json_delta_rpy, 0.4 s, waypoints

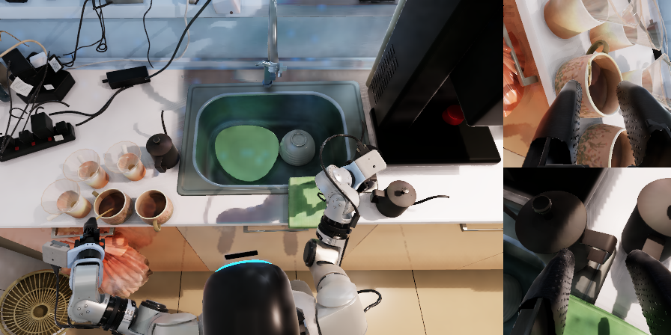R 309 -322 112, 28 -73 -62, -95 -31 -7, 42. L 276 378 105, 82 26 -52, 58 -34 74, 27. Camera 11 -5 862, 44 -4 -90, -14 -99 -3

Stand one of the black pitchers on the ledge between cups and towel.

{"right": {"position": {"x": -31.3, "y": -4.9, "z": -5.4}, "rotation": {"roll": 2.3, "pitch": 4.7, "yaw": -27.9}, "grip": 0.40}, "left": {"position": {"x": -0.9, "y": -0.1, "z": -1.6}, "rotation": {"roll": -0.2, "pitch": 0.4, "yaw": 0.2}, "grip": 0.36}}
